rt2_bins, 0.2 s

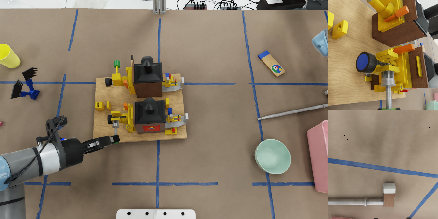R 570 -699 87, -64 -14 -75, 20 -98 2, 41. L 330 137 132, 38 -71 -59, 2 -63 78, 22. Camera 187 -18 796, 35 -1 -94, 0 -100 1

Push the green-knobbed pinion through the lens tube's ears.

0 128 128 128 128 128 128 132 128 128 128 128 128 128 255
